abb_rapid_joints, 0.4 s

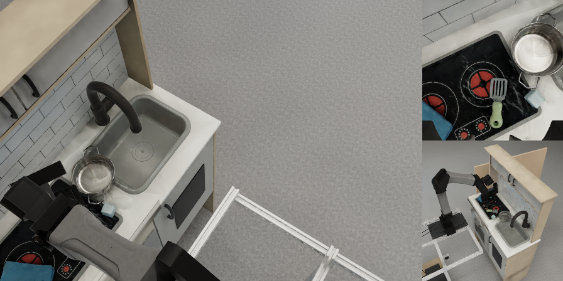R joints 0 90 64 -39 10 24, 331 -14 91, 41 -18 -89, -44 -90 -2, 44. Camera -36 49 985, 26 -39 -88, -84 -55 0
MoveAbsJ [-0.2,90.0,63.5,-38.9,10.5,23.9], vmax, fine, tool0;
g_MoveTo 43.9;

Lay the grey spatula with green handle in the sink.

MoveAbsJ [-0.2,91.7,61.5,-38.7,11.5,25.6], vmax, fine, tool0;
g_MoveTo 44.5;
